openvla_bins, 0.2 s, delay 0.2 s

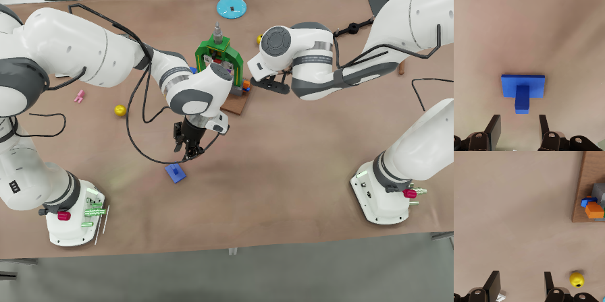R 186 -282 1061, 19 -8 98, -93 -33 16, 50. L -153 11 1034, -38 63 67, 59 73 -34, 43. Camera 1057, -1 -41 -91

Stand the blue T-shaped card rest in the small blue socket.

128 127 128 128 128 128 145 128 128 128 128 128 128 127
